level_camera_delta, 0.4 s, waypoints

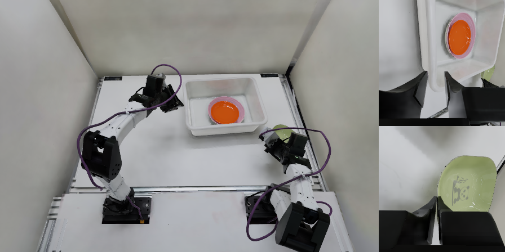R 388 891 418, -11 71 70, 65 -48 59, 3. L -57 774 582, 46 66 59, 79 -61 7, 28. Camera 967, -1 85 52, 100 1 0

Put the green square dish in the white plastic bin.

R506495503500503498497 L500500500500500500499
